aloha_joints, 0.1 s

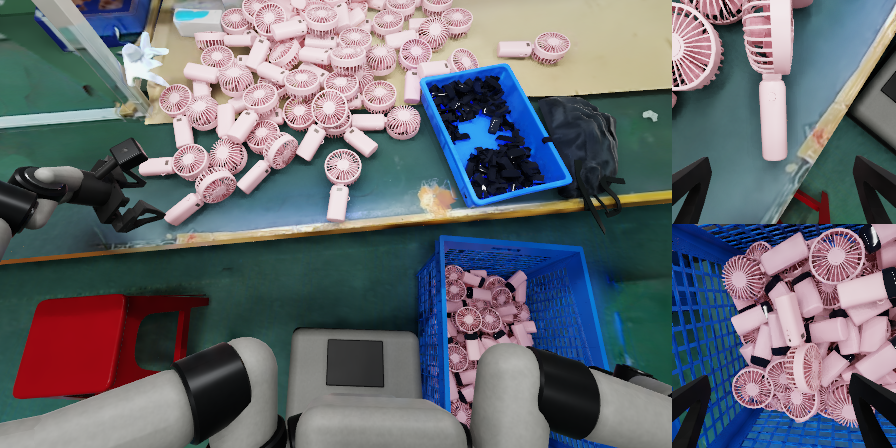R joints -11 93 -67 -79 4 -30 -35, 57 -472 -268, -22 33 -92, 94 -17 -29, 88. L joints -21 129 -15 -111 66 12 -64, 391 438 133, 28 -34 -90, -78 -63 0, 89. Camera 124 47 678, 38 2 -93, 3 -100 -2
[-0.366, 2.252, -0.270, -1.943, 1.144, 0.206, -1.110, 0.99, -0.184, 1.626, -1.174, -1.377, 0.078, -0.516, -0.611, 0.98]

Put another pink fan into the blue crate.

[-0.366, 2.252, -0.270, -1.943, 1.144, 0.206, -1.110, 1.00, -0.315, 1.726, -1.234, -1.611, -0.032, -0.460, -0.595, 1.00]
